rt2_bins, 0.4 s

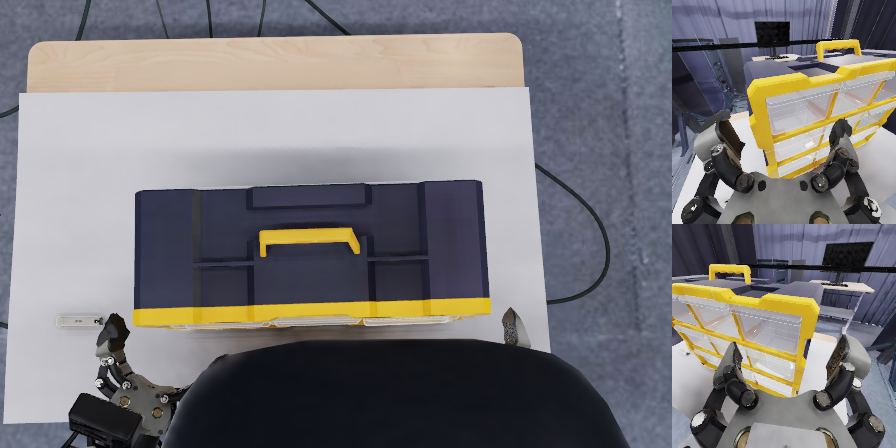R 205 -136 262, 93 36 9, 36 -93 3, 120. L 206 190 262, 93 -35 10, -35 -94 -3, 120. Camera 188 4 1128, 16 0 -99, -2 -100 0

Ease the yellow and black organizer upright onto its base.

0 112 125 133 128 128 128 1 111 132 133 128 128 128 0
